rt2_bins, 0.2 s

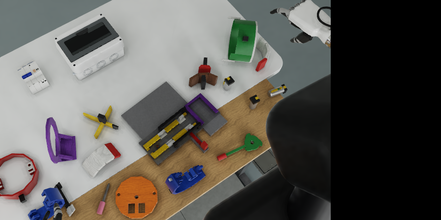R 435 -397 264, 31 60 -74, 78 29 56, 92, tips -118 90 152, -124 198 155, -106 114 121, -122 112 104, -143 110 95. L 352 404 116, 98 -21 -6, 9 64 -76, 41, tips 48 106 187, 51 182 197, 52 125 145, 71 130 131, 93 133 126. Camera 27 244 1173, 36 -22 -91, -52 -85 0

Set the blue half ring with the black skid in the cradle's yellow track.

0 128 128 128 128 128 128 0 128 128 128 128 128 128 128 128 128 128 128 128 128 128 128 138 126 128 128 128 128 150 128 128 128 128 128 128 128 128 128 128 128 128 128 128 128
